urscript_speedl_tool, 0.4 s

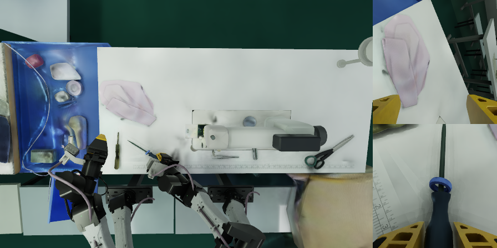R -98 979 -277, -61 68 40, 49 -7 87, 24. L -277 807 -160, 13 55 82, 40 -79 47, 59. Camera 1010, 3 99 -13, 100 -3 0

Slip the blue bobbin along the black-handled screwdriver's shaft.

speedl(in_tool([-0.014, -0.002, 0.014, 0.00, 0.00, 0.00]), a=5) # right
rq_move(255) # right
speedl(in_tool([0.000, 0.000, 0.000, 0.00, 0.00, 0.00]), a=5) # left
rq_move(93) # left
